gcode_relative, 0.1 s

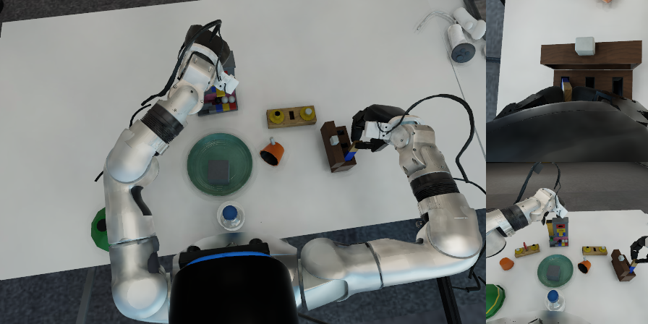R 261 -311 117, -28 39 -88, 96 10 -26, 7, tips -21 75 119, -21 97 120, -53 48 55. L 427 39 201, -1 24 -97, 80 -58 -15, 83, tips 33 33 121, 35 134 118, 58 47 55. Camera 61 -17 725, 29 -3 -96, -10 -100 0

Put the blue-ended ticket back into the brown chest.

T1 G91 G1 X-2.9 Y0.6 Z0.1 A-1.6 B-2.6 C-0.2 S0.0
T2 G91 G1 X0.0 Y0.0 Z0.0 A0.0 B0.0 C0.0 S90.1
